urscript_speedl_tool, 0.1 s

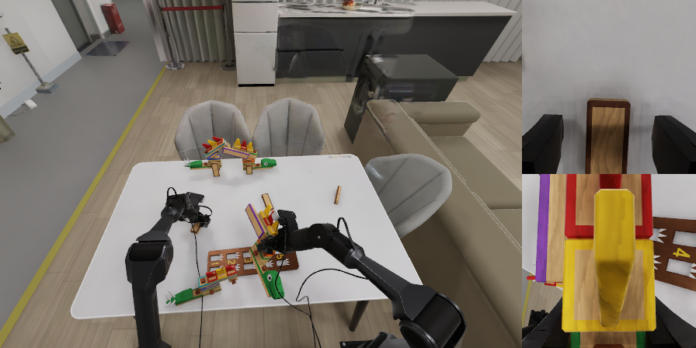R 21 698 345, -63 75 21, 77 57 28, 31. L -272 880 550, 8 97 24, 96 -1 -30, 60. Camera 907, 0 72 69, 100 0 0

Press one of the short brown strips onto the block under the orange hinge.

speedl(in_tool([0.000, 0.000, 0.000, 0.00, 0.00, 0.00]), a=5) # right
rq_move(255) # right
speedl(in_tool([0.002, -0.002, 0.033, 0.00, 0.00, 0.00]), a=5) # left
rq_move(63) # left
